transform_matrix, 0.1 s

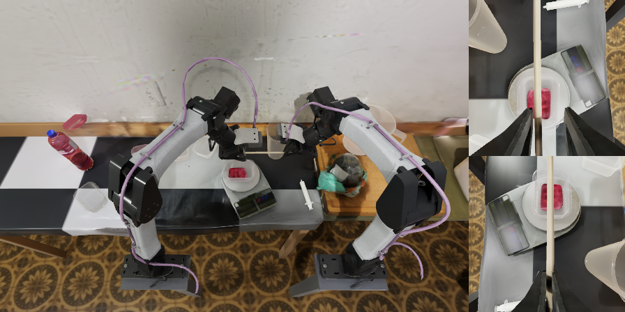R 312 -112 207, 0 57 -82, 100 0 0, 4. L 305 31 208, -1 -49 -87, -100 0 2, 26. Camera -120 44 883, 53 2 -85, 0 -100 -2
right matrix: 0.002 1.000 0.000 0.312 0.820 -0.002 0.572 -0.112 0.572 -0.001 -0.820 0.207; gripper: 0.004
left matrix: 0.013 -1.000 -0.014 0.305 -0.874 -0.004 -0.485 0.031 0.485 0.019 -0.874 0.208; gripper: 0.026

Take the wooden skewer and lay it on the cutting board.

right matrix: 0.007 1.000 -0.010 0.310 0.824 0.000 0.566 -0.114 0.566 -0.012 -0.824 0.202; gripper: 0.000
left matrix: 0.009 -1.000 -0.008 0.307 -0.873 -0.004 -0.489 0.030 0.489 0.011 -0.872 0.210; gripper: 0.027
